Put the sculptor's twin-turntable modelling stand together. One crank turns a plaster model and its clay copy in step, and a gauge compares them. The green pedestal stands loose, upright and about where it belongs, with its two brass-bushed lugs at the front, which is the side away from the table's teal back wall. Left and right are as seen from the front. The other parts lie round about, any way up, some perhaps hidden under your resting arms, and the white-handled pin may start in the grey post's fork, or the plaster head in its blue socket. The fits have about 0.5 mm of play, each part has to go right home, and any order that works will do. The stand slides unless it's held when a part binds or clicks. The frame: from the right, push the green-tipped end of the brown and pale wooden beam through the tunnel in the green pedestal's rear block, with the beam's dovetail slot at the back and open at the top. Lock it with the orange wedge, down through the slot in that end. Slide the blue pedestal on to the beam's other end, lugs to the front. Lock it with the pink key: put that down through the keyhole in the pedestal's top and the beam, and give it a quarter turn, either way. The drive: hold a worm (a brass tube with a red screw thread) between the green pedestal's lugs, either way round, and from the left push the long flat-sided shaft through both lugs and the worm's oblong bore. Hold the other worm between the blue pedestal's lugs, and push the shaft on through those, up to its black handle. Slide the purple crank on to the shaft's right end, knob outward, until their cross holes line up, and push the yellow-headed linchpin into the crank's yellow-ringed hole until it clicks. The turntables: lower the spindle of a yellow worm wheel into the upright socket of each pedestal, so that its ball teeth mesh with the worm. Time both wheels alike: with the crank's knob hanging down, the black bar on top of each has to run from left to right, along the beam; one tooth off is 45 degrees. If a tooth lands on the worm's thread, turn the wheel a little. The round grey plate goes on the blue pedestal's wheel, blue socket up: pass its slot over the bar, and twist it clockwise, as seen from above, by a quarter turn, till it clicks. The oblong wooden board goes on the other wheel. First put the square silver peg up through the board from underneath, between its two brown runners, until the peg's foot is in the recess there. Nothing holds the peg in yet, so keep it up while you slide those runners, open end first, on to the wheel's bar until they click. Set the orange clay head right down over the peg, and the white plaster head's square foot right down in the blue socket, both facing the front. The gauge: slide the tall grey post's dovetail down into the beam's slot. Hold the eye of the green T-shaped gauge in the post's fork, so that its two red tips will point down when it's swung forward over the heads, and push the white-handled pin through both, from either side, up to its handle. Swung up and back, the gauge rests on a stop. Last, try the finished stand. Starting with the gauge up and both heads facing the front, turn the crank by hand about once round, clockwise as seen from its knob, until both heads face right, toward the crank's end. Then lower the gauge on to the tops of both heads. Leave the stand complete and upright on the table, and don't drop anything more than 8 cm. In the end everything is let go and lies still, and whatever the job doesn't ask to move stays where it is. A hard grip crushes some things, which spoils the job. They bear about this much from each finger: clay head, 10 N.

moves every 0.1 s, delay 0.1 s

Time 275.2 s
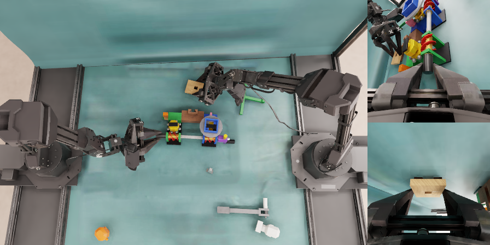C574 R505756357442580516472499404051 L475748310589537528496566425017

R497472502
R497482502
R498489501
R498490501
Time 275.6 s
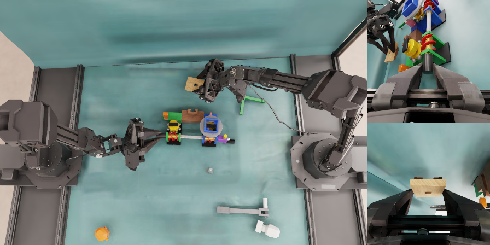C574 R505750357442580516473500404051 L475748310589537528496566425017

R498489501
R498489501
R498493500
R499496500
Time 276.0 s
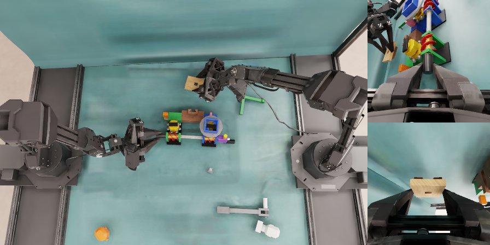C574 R505748357441579517473501404051 L475748310589537528496566425017

R499498500
hold
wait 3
R507488498
R515476494
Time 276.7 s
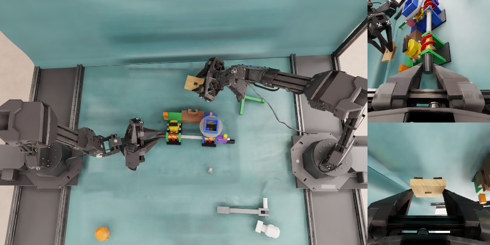C574 R505746357441579517473501404051 L475748310589537528496566425017

R503471476500499505490
R489475459500498509490
R475481443501498511490
R469485434500498511490
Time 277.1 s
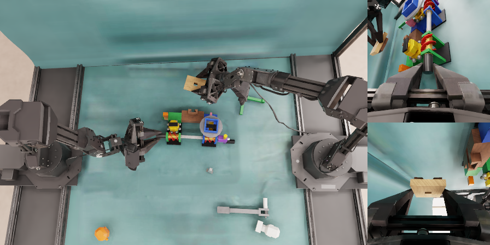C574 R502736349434573518474500404051 L475748310589537528496566425017

R474489430500500510490
R481492430499502508490
R494498430499504505490
R503503429498505502490
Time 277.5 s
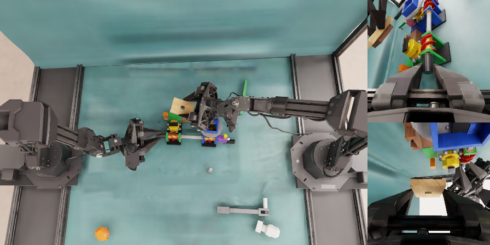C574 R492729324424563518474496403051 L475748310589537528496566425017

R511507441499505499490
R516511457499505495490
R525517456496507492490
R536522451495507489490
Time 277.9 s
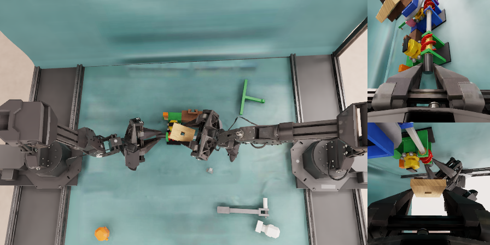C574 R493728304424561521471496404051 L475748310589537528496566425017

R544526443497505486490
R546527452498503485490
R545527462499502485490
R538523475500501487490
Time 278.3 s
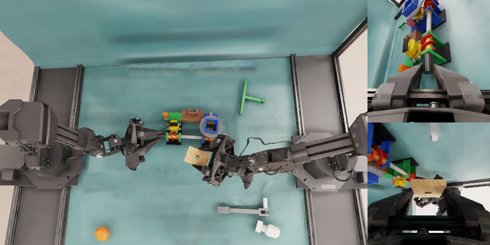C574 R506733285433571522465496406051 L475748310589537528496566425017

R532520483501501488490
R522520491501500492490
R514520496501500494490
R509521501501500496490
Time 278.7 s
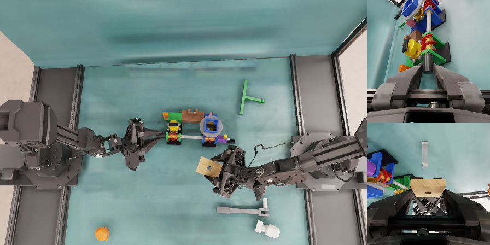C574 R514737278440577522463498407051 L475748310589537528496566425017

R506523501502499496490
R506521501502498496490
R506517501502498496490
R506515501502499496490
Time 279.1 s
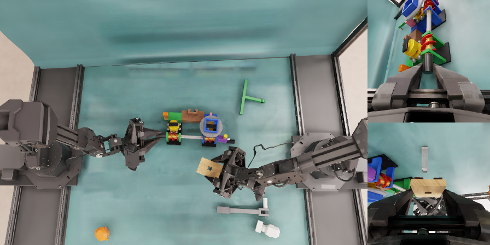C574 R515739278440577522463497407051 L475748310589537528496566425017

R506515502502499496490
R506514502502499496490
R506514502502499496490
R504510501501499497490
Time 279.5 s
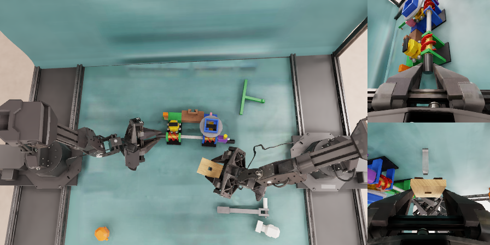C574 R515741278441578522463499407051 L475748310589537528496566425017

R503506501
R502504501
R501502501
hold
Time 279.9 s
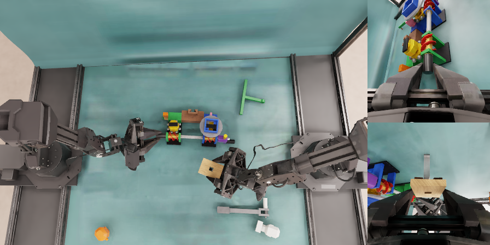C574 R516743278442579522464500407051 L475748310589537528496566425017

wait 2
R500501502
R500503502501499500490
R500505502
R500505502
R500503502
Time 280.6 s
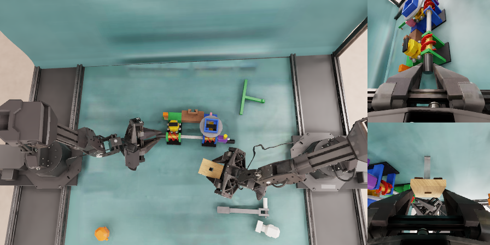C574 R516744278442579522465501406051 L475748310589537528496566425017

R500501502
R500501502
hold
hold
hold
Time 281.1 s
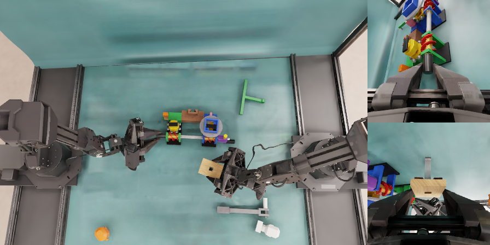C574 R516745279442579522465501406051 L475748310589537528496566425017

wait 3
R500502500
R501505500
R501507500
R501507500
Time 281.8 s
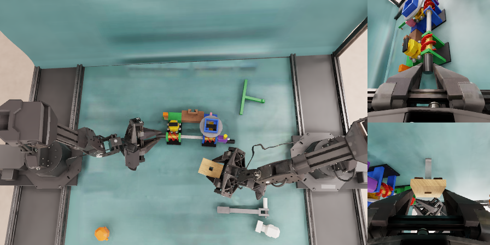C574 R516746279442579522465501406051 L475748310589537528496566425017

R500506500
R500505500
R500505500
R501505500
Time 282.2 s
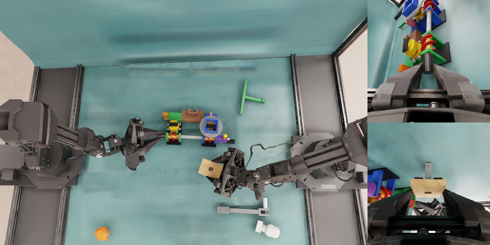C574 R516748279442579522465501406051 L475748310589537528496566425017

R501505500
R500505500
R500503500
hold
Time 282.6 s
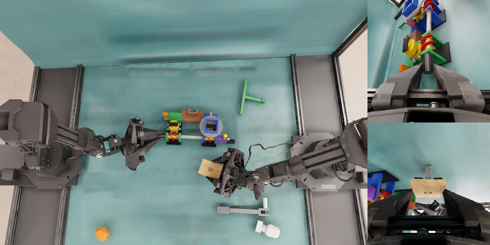C574 R516750279442579522465501406051 L475748310589537528496566425017

hold
hold
R501505500
R500507500
R500510500
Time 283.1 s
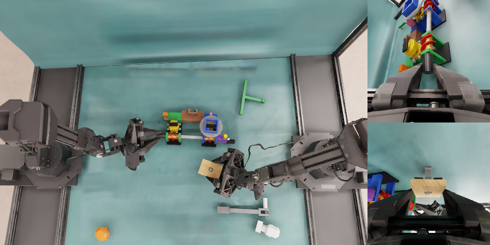C574 R516751279442579522465500406051 L475748310589537528496566425017

R500510500
R500510500
R500509500
R500507500
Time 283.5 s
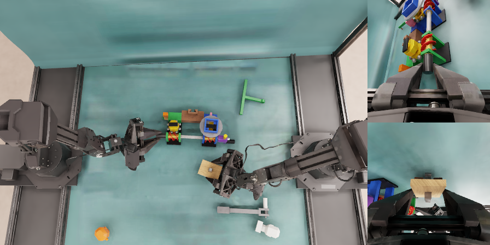C574 R516754279443579522465500406051 L475748310589537528496566425017

R500506500
R500505500
R500506500
R501506500
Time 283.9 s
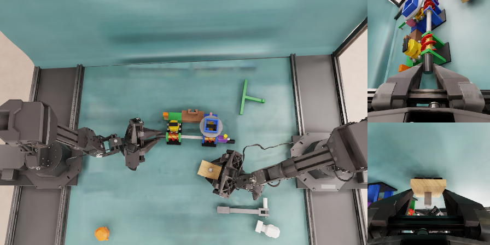C574 R516756279443579522465500406051 L475748310589537528496566425017

R501503500
hold
hold
hold
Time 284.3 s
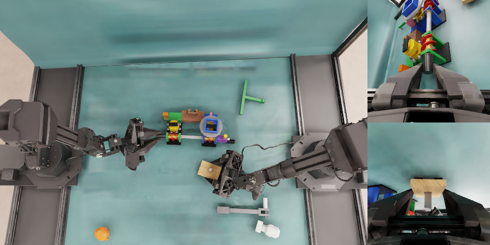C574 R516757279443579522465501406051 L475748310589537528496566425017

R500500500500500500518
R500500500501500500518
R500500500500500500514
hold
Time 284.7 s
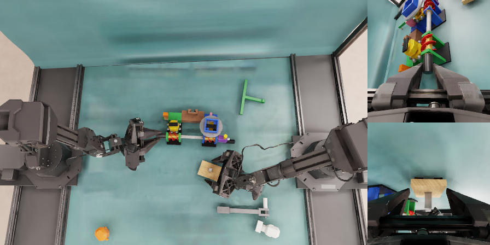C574 R516758279443579522465501406068 L475748310588537528496566425017

hold
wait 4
R502495499
R504491499
R505487498
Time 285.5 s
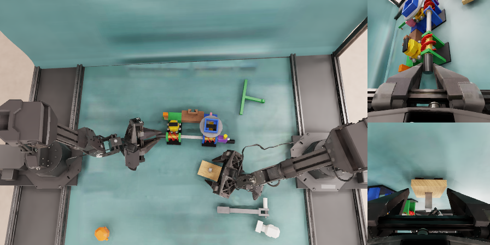C574 R517757279443579522465501406068 L475748310588537528496566425017

R505485497
R504479497500501501500
R504475499500503501500
R502467509499510501500
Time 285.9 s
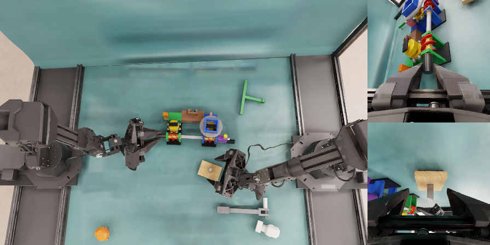C574 R518752279443579523464502407068 L475748310589537528496566425017

R498461517498515501500
R499459520494522499462
R504461521490526497462
R510473517482533493475
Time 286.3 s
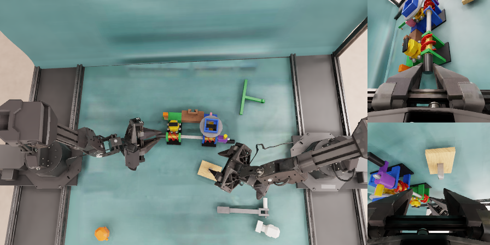C574 R521739286452582532444500417037 L475748310589537528496566425017

R513484513476537491494
R513494506470542489500
R511499499467545488500
R505500490463546487500
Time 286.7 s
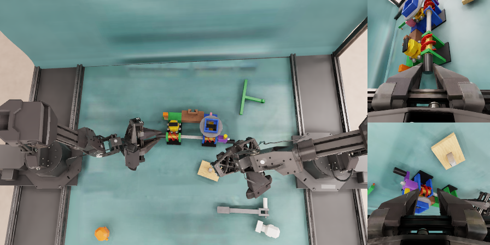C574 R526737290475594524414490450031 L475748310589537528496566425017

R499499484461546488500
R488499479460541490500
R480498476460537493500
R474509479465529497500
